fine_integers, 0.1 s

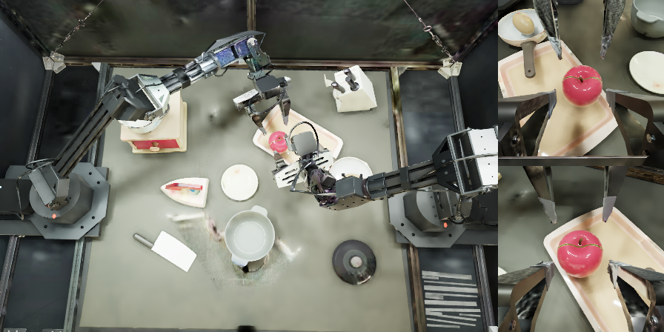R 135 -98 73, 73 36 -58, 42 -91 -2, 53. L 200 -67 75, -73 -36 -58, -44 90 -1, 54. Camera -186 -8 1001, 28 1 -96, 2 -100 0
13550,-9801,7341,-25565,-5505,-13033,5326,19960,-6694,7496,4883,-21519,2623,5395

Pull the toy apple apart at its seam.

13571,-9563,4738,-25537,-5766,-13148,5435,19865,-6702,4701,5086,-21417,2516,5440
